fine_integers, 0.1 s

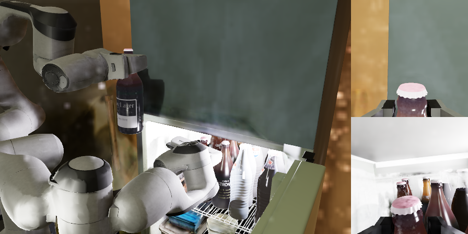R 639 -134 243, 88 48 -5, 47 -87 -11, 35. L 352 -127 594, 82 57 8, 57 -82 0, 33. Camera 84 -994 684, 43 85 -31, 89 -45 0
63925,-13391,24295,-19757,-3916,-18315,3502,35224,-12679,59399,-17867,-5611,-19424,3348

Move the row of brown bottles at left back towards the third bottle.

63975,-13580,26434,-19188,-3546,-18843,0,35225,-12681,59398,-17873,-5613,-19421,0
